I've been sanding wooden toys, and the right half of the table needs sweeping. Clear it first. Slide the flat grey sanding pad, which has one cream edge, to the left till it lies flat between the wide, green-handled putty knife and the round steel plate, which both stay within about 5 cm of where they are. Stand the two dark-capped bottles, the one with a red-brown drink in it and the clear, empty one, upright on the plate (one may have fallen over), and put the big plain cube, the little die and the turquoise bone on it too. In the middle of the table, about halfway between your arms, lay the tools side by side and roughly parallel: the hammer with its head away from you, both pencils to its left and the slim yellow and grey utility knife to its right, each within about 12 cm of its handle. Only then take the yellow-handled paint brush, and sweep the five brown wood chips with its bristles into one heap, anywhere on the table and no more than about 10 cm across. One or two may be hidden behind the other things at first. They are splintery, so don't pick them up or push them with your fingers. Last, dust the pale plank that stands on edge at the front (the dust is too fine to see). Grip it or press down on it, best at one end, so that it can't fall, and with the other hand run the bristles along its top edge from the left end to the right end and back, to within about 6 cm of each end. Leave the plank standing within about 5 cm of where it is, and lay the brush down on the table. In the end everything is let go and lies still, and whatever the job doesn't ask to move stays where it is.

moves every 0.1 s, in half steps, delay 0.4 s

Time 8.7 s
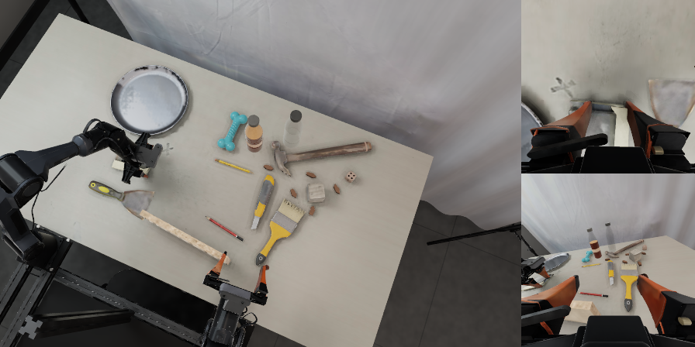C573 R487768271527526593592520467100 L411809347520598493468500405055

L570432503506484487500
L607416511508472476500
L636412521512460463504
L655410524511454455500
L663408528510450449510
L666408531510450447509
L663414530506452444512
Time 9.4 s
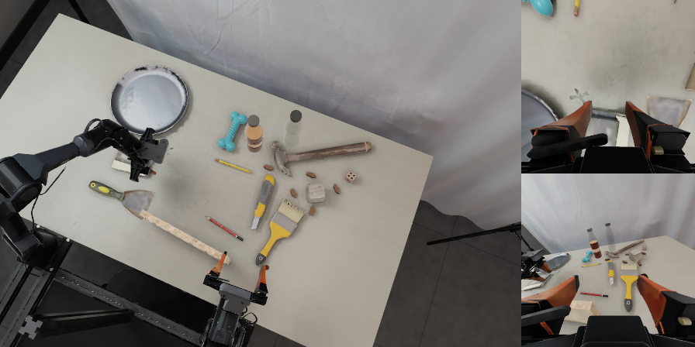C573 R487768271527526593592520467100 L424798348529596500481506402057

L661416531505454440508
L653416531504458438512
L647414532506460436508
L630424526503468441500
L619434519503476445500
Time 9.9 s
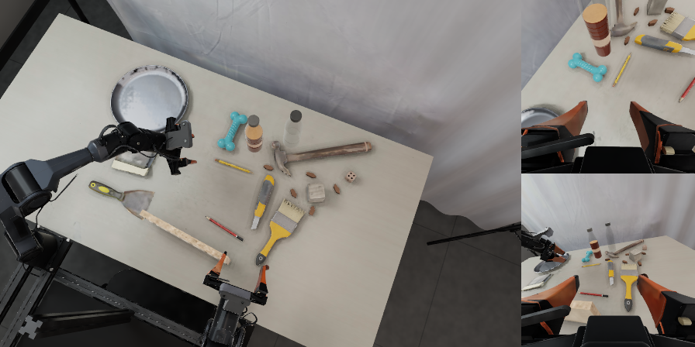C573 R487768271527526593592520467100 L455782355556580521519513403074

L592464516502486461500
L574488515503492473500
L546498508503496486500
L529494502503498492500
L518486497504500494500
